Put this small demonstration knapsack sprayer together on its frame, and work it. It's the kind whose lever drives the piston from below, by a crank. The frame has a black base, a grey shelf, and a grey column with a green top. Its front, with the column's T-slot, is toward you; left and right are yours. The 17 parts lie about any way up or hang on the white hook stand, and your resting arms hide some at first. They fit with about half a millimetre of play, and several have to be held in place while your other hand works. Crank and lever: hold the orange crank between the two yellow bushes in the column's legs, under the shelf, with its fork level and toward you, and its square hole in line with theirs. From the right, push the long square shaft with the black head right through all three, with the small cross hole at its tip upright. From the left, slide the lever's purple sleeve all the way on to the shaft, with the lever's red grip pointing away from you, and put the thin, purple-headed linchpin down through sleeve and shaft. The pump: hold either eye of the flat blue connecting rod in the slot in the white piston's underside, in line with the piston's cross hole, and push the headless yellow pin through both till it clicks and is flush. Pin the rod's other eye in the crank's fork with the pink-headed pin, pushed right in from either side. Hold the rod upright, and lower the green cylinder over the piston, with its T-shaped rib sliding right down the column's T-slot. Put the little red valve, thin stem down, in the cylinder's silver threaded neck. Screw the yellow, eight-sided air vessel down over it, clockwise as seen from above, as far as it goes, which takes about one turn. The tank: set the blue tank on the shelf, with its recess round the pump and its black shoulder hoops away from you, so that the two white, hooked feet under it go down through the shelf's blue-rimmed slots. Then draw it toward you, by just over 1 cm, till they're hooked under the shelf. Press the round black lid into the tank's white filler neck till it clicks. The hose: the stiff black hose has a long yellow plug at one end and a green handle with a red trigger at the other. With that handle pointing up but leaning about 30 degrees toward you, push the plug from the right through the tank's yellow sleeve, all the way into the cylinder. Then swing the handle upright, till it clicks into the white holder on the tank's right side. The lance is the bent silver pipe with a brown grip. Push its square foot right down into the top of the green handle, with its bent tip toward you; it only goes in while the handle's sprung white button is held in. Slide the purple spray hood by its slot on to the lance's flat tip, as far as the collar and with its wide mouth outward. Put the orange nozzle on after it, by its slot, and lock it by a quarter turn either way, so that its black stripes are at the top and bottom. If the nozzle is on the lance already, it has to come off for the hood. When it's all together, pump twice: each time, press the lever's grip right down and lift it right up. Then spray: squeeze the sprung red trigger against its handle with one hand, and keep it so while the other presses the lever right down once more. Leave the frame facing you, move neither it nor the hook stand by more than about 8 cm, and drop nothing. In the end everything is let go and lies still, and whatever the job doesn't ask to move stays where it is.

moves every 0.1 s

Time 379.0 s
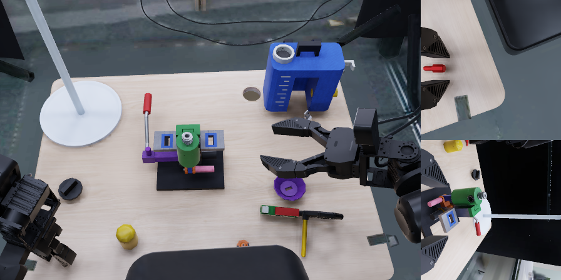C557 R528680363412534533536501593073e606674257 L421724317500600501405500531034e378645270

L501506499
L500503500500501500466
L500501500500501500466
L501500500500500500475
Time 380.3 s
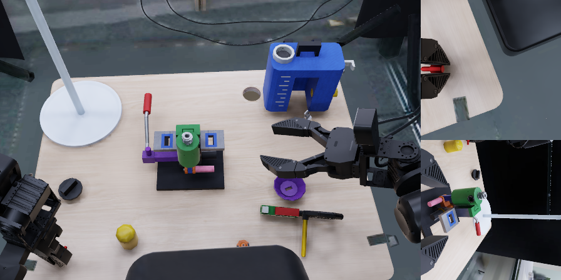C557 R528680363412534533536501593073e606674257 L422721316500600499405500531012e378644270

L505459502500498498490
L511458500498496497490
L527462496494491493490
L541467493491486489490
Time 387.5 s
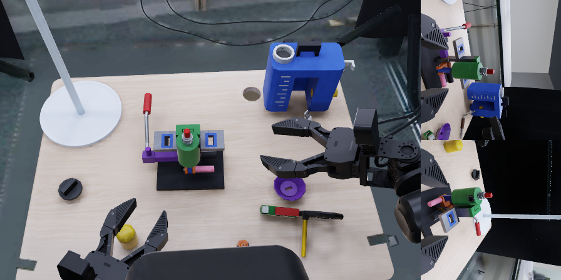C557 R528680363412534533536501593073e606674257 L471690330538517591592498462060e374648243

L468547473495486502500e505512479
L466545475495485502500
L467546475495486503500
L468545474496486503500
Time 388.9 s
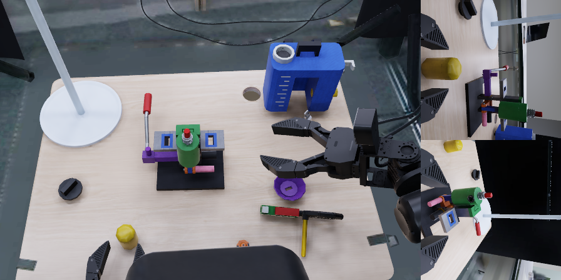C557 R528680363412534533536501593073e606674257 L456715322508526596600500491060e381661235

L500505514500497500500
L500503513
L501502510
L500501507501499501500
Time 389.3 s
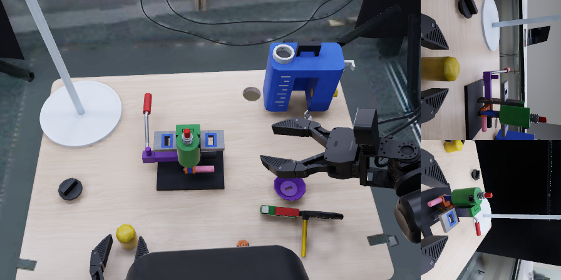C557 R528680363412534533536501593073e606674257 L456717326506526596600499494060e383663235

L500501507
L500500508
L500500509
L500501508
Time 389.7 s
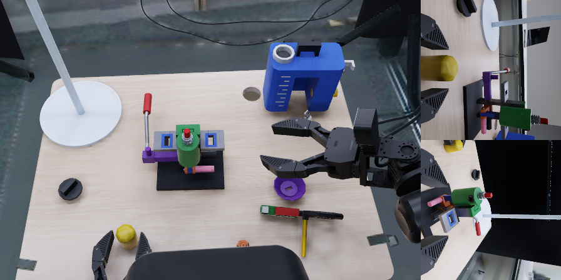C557 R528680363412534533536501593073e606674257 L456718329506525597600500494060e384665236

L499500505500500500460
L499500503500500500460
L499499502501500500460
L499499502501500500463
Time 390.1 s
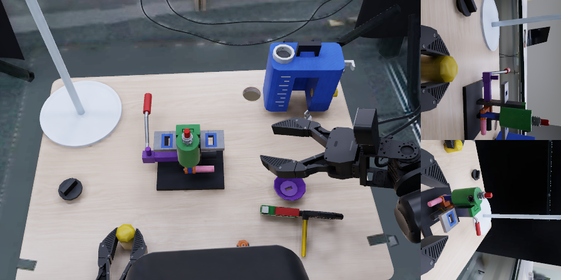C557 R528680363412534533536501593073e606674257 L456718330506525597600500494038e384665236

L500499501500500500463
L500499501500500501463
hold
hold
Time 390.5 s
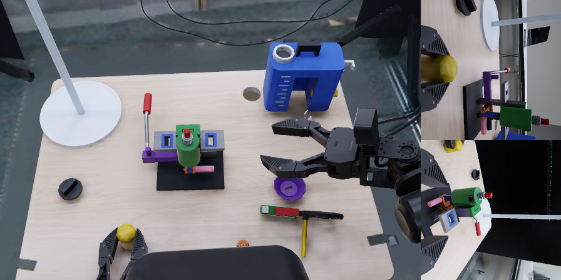C557 R528680363412534533536501593073e606674257 L457718330506526597600500494038e384665236

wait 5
L500484500
L500470500
L503459503
L505458504
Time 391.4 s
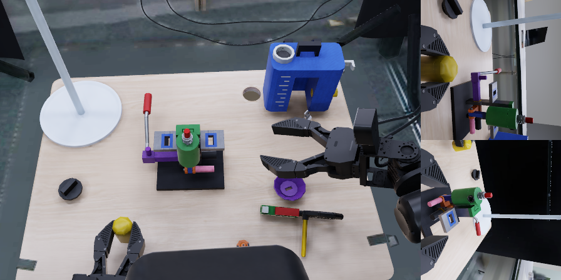C557 R528680363412534533536501593073e606674257 L456707330505526596600501494038e380659238

L513453510501503499490
L520451516501505499490
L525448520501505499490
L526447521501505499490
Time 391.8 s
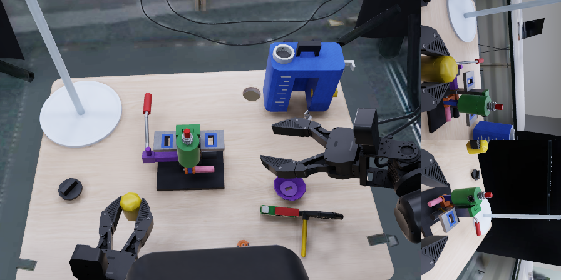C557 R528680363412534533536501593073e606674257 L463691335510527596599501489038e377655242

L526446521502506499490
L526445522502506499490e506508518
L527448524502505499490e512515523
L526447526503505499490
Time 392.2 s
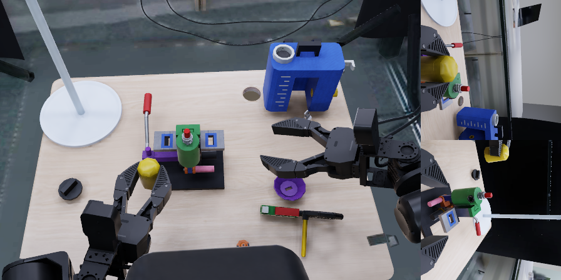C557 R528680363412534533536501593073e606674257 L474671345518527594598501481038e381659252

L523461529503503499490
L520473531503501499490
L519485531501501500490
L511490519
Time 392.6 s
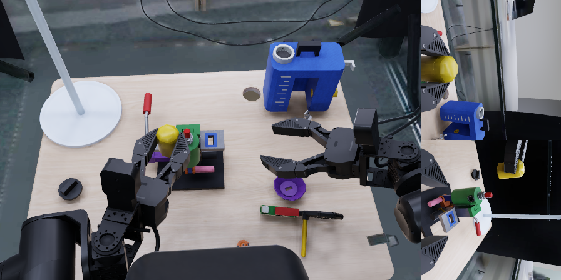C557 R528680363412534533536501593073e606674257 L482661356521525595598501478038e389665265

L510495519
L513500522
L514500523
L511500518
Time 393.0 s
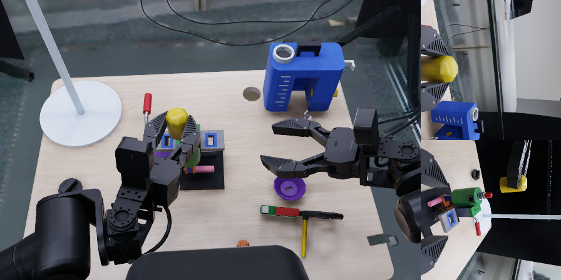C557 R528680363412534533536501593073e606674257 L486660364520524595598501479038e395668271

L509501514
L506502508
L504506504
L504508503
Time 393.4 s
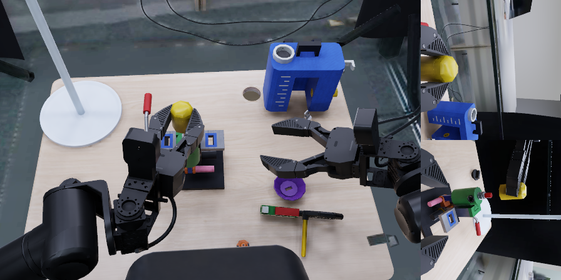C557 R528680363412534533536501593073e606674257 L488661368520524595598501479038e397669274

L504510502e505507496
L504510501e505507495
L502510501
L502509502
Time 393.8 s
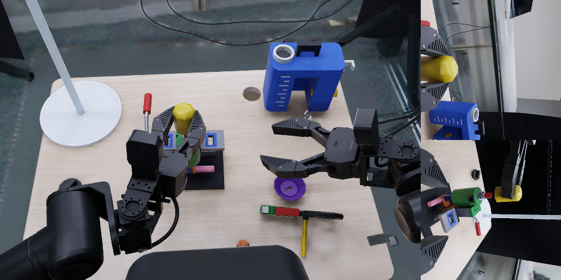C557 R528680363412534533536501593073e606674257 L488663369520524595598501479038e399671273

L503508502
L503506500
L502503499
L502503499
L502503499
L502503499
L502502499
L502502499
L501502499
L501502499
L501501499
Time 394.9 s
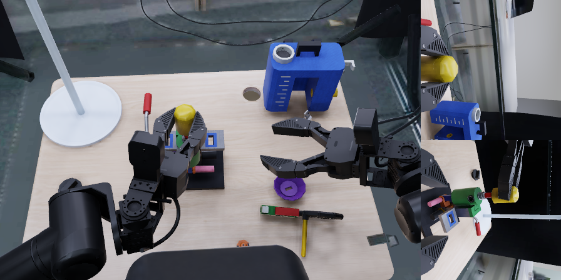C557 R528680363412534533536501593073e606674257 L489665369521524595598501478038e399671272

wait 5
L501503499
L501505498
L501507499
L500507500
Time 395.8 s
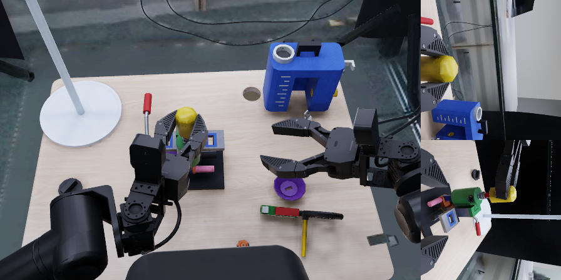C557 R528680363412534533536501593073e606674257 L490667369521524595598501478038e399672271

L499508500
L499508500
L499506500
L499506500
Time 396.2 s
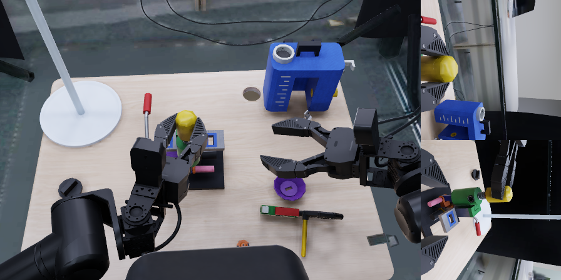C557 R528680363412534533536501593073e606674257 L489669369521524595598501478038e399672270

L499506501
L500507501
L500507500
L500508500
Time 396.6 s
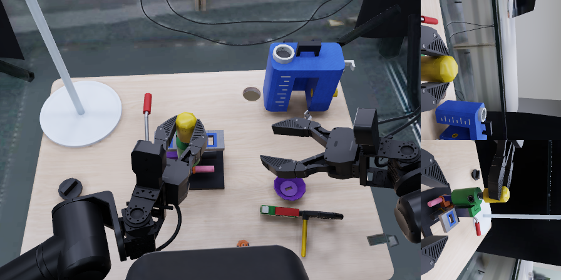C557 R528680363412534533536501593073e606674257 L489671369521524595598501478038e399673270

L500507500
L499507500
L499508500
L500508500
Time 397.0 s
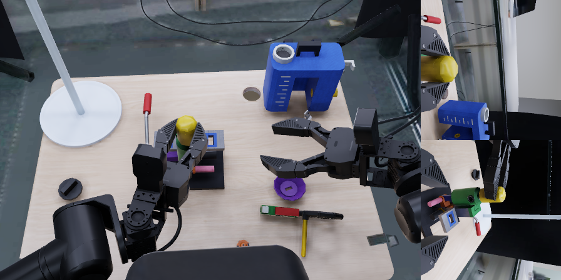C557 R528680363412534533536501593073e606674257 L489674369521524595598501478038e399673268

L500504500
hold
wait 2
L500501501499507500490
L501500501499513500490
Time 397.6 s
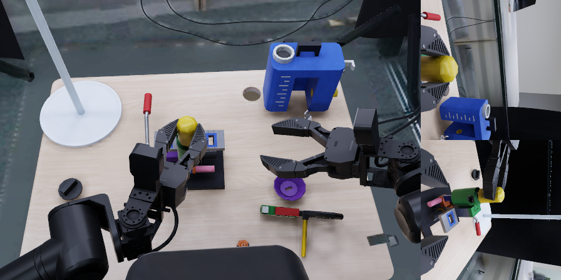C557 R528680363412534533536501593073e606674257 L490674369525525594597500474038e397672268

L500500500500516500490
L500501500500516500490
L499501500500516500490
L499501500500516500490
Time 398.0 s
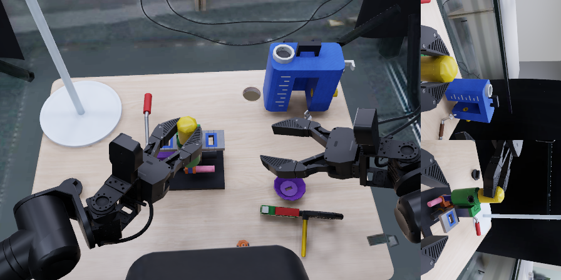C557 R528680363412534533536501593073e606674257 L490674369549524584586500450038e388663266

L499501500500515501490
L500501500500515501490
L500501501500516501490
L499501501500516500490
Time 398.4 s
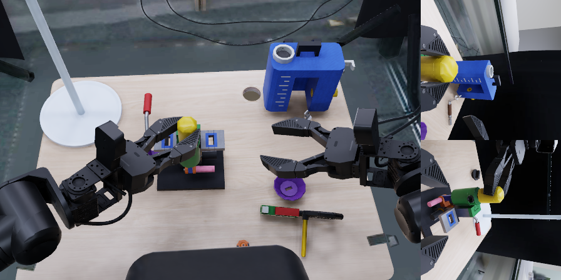C557 R528680363412534533536501593073e606674257 L491674369565525572574501433038e384658266

L499501500499516500490
L499501500500515501490
L499501500500515501490e504501508
L500501500500516500490e507503510
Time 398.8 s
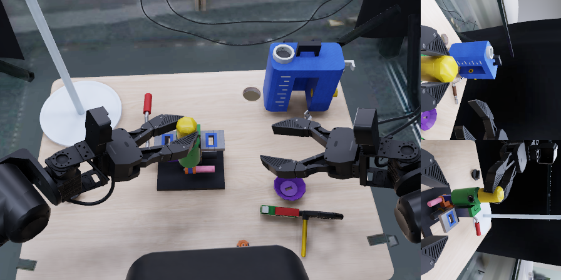C557 R528680363412534533536501593073e606674257 L491674368581525553554501416038e384656269

L500501501500516500490
L500501501500516501490
L500501501500516501490
L500501501500515500490
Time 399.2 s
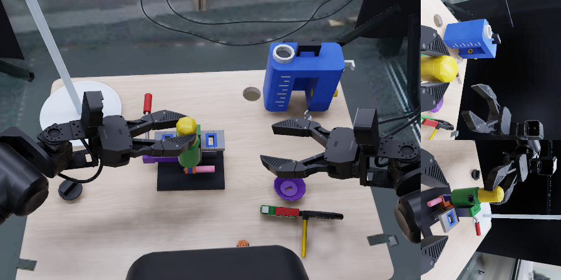C557 R528680363412534533536501593073e606674257 L491674368591525532533501406038e388657276

L500501501500515500490
L499501501500516501490
L500501501500516501490
L500501501499516500490
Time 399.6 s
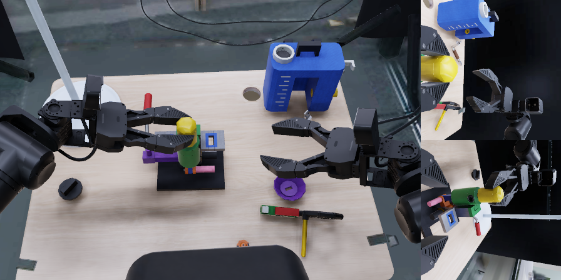C557 R528680363412534533536501593073e606674257 L491674367596525512512501401038e394657284

L500501501499515500490
L499501501500515501490
L499501501500516501490
L500500501500516501490
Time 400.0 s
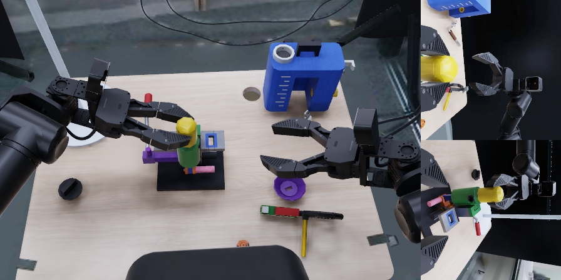C557 R528680363412534533536501593073e606674257 L491675367596526487486501401038e406655296

L500501501500516501490
L499501501500516500490
L499500502500509500490
L500500503
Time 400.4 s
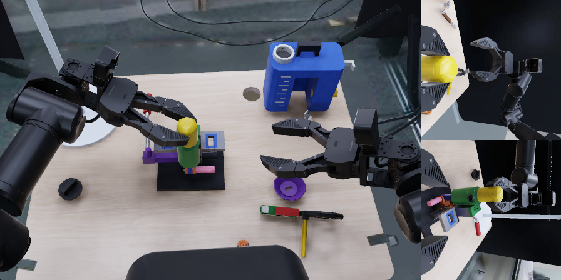C557 R528680363412534533536501593073e606674257 L492675367592525470469501405038e418652305

L499500502
hold
hold
L500501501500499501519
L500501501500499501519
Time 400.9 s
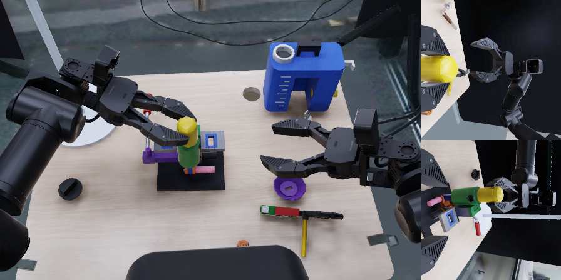C557 R528680363412534533536501593073e606674257 L492675367592526471469501405038e418652305

L499500501500500500517
L499500500500500500508
hold
hold
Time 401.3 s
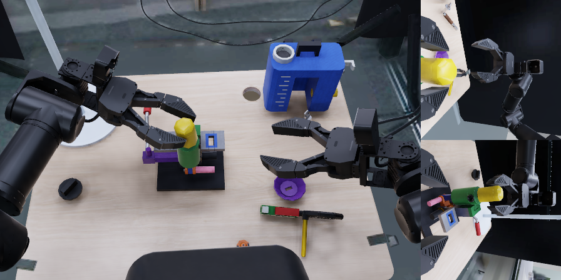C557 R528680363412534533536501593073e606674257 L491675367592526471470501405055e416652304

hold
hold
L500499501500489500507
L501499502500478499507
L498500495500475499505
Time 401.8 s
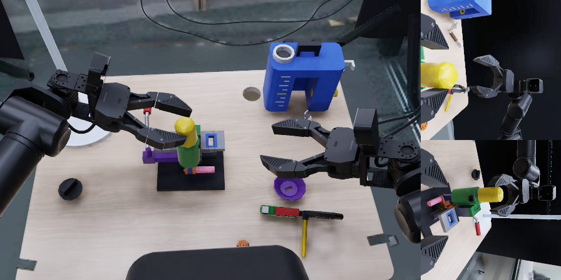C557 R528680363412534533536501593073e606674257 L491675370596526493492501400061e405655295

L503500493500476499500
L502499493500476500500
L502499494500476500500
L502499494500476499500
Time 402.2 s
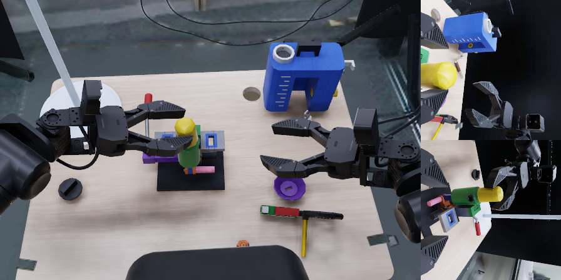C557 R528680363412534533536501593073e606674257 L490675370593526525526501403061e390657280

L502499494500475499500e483507464
L502500494500475499500e489508468
L502498494500475499500
L502499495499476499500
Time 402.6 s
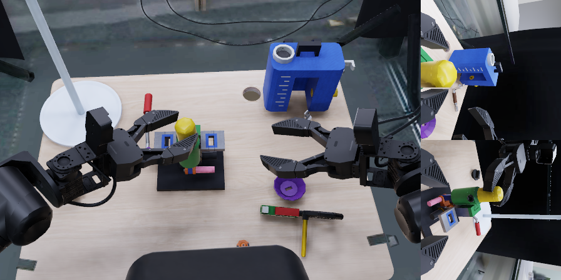C557 R528680363412534533536501593073e606674257 L489675370576525560561501421061e385659267

L503498495500476499500
L503499496500475499500
L504499495499475498500
L504500495499476498500
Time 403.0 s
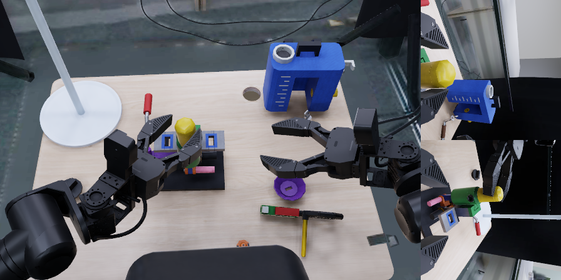C557 R528680363412534533536501593073e606674257 L488675370544525586589501455061e390667263

L504500496499476499500e539538498
L505500497500486499460e528526498
L505499497500497498460
L499500500500500500460
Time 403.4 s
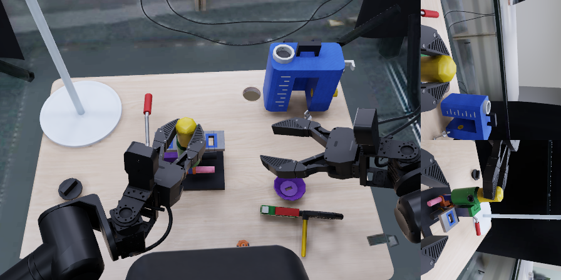C557 R528680363412534533536501593073e606674257 L489674369529524592595500470038e399675263

L500501500500500500463
L500501500500500500463
L500501500499500500463
hold
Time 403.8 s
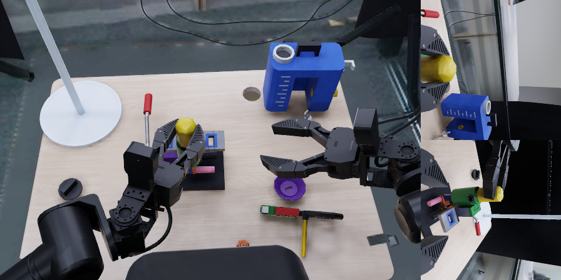C557 R528680363412534533536501593073e606674257 L489674369529525592595500470038e398675263

hold
hold
hold
L501501500500507500490
L501502500500514500490
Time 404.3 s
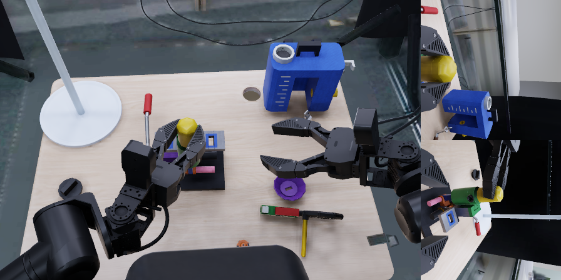C557 R528680363412534533536501593073e606674257 L490674369536525590593500463038e396673263

L499501500500516501490
L499501500500516501490
L499501500500516500490
L499501501500516500490
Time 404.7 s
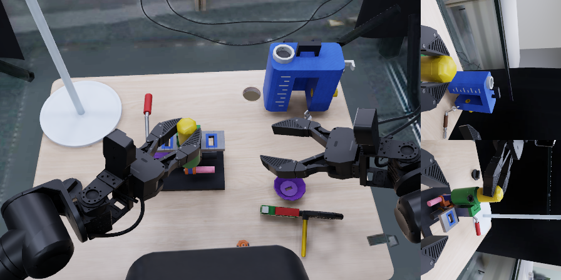C557 R528680363412534533536501593073e606674257 L491675369556525579581500442038e388666263

L499501501500516501490
L499501501500516501490
L499501501500516500490
L498501501500516500490
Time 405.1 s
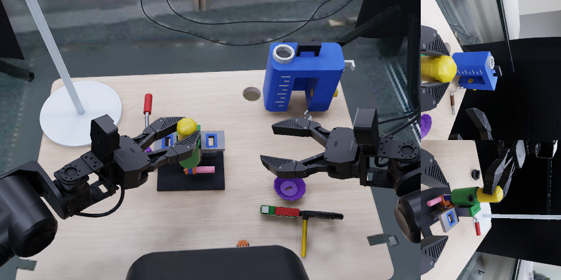C557 R528680363412534533536501593073e606674257 L491675368574525563565500424038e386661265

L498501500501516501490
L499501500501515501490e505500511
L500501501500515500490e508503513
L499501502500516500490
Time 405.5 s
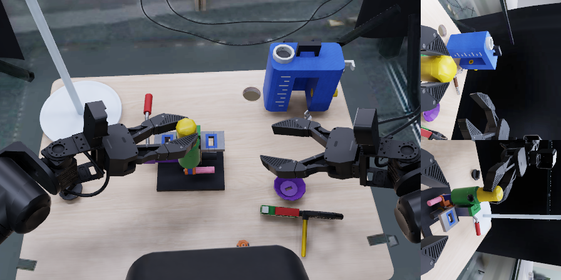C557 R528680363412534533536501593073e606674257 L491675368585525546548500412038e387661269

L499501501500516501490
L499501501500516501490
L499501501500516500490
L499501501500516500490
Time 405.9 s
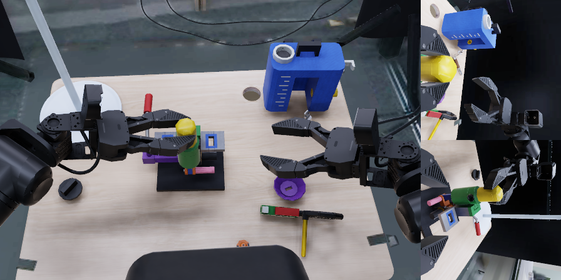C557 R528680363412534533536501593073e606674257 L491675367594525522522500403038e393660278

L499501501501516501490
L499501501501516501490
L499502502500516500490
L499502502500516500490
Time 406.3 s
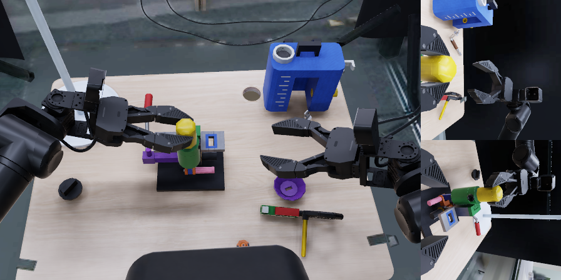C557 R528680363412534533536501593073e606674257 L491675367597525498498500400038e401659289

L499501502500516501490
L499501502501516501490
L499501502501516501490
L499502502500515501490
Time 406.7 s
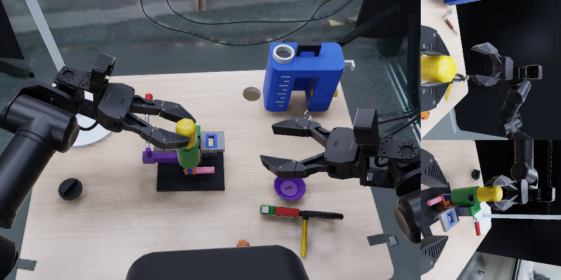C557 R528680363412534533536501593073e606674257 L491675366594525478477501403038e413656300

L499501503500508501490
L499501503
L498502502
L499502501
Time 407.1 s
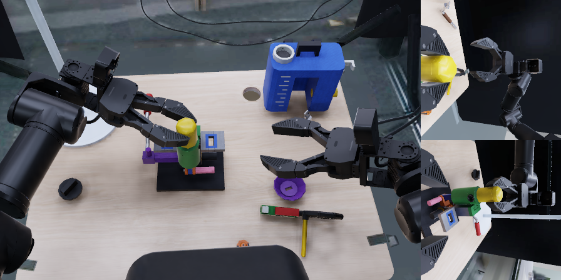C557 R528680363412534533536501593073e606674257 L492675367592525470469500405038e419654304

L499502501
L499501501
L499501501
L499501501
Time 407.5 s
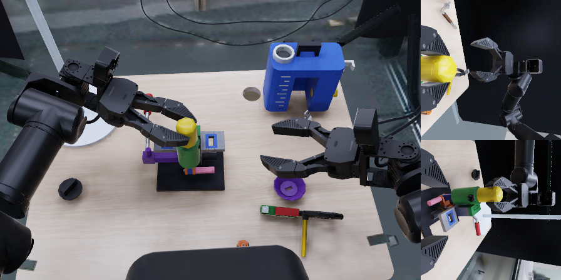C557 R528680363412534533536501593073e606674257 L492675367592525471469500405038e419654304

L499502501
L499502501
L499502501501500500519
L499502501500500500519
L499501501500500501518
L500499500500500500508
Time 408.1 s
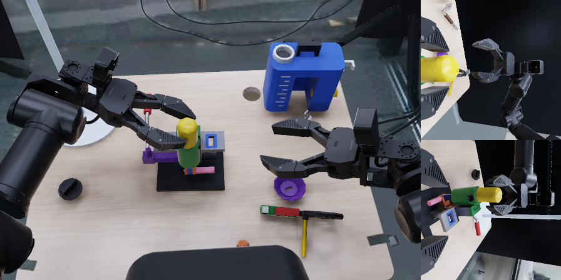C557 R528680363412534533536501593073e606674257 L491676367592526471470500405054e419654304

hold
hold
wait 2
L500500500500489500507
L500500501500478500507
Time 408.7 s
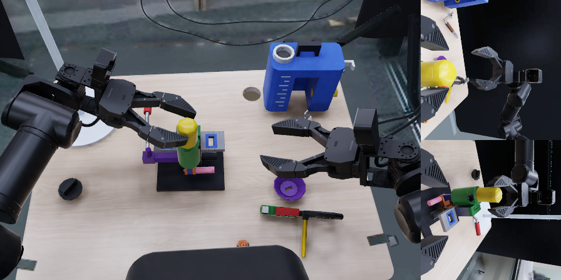C557 R528680363412534533536501593073e606674257 L491675369595525483483500402058e412656299

L498502495500475500505
L503500493500476500500
L502500493500476500500
L502499494500476500500
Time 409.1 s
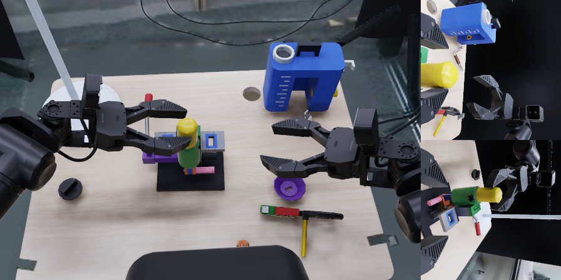C557 R528680363412534533536501593073e606674257 L490675370594526521522500402061e394660281

L502500494500476500500
L502500494500476500500
L502500494500476499500e491511466
L502500494500476499500e497514470
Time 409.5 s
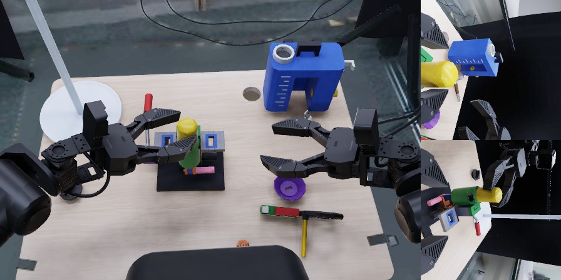C557 R528680363412534533536501593073e606674257 L490675370582526551552501415061e388662268

L502499495500475499500
L502499496500475499500
L503499495500475499500
L504499495499475499500
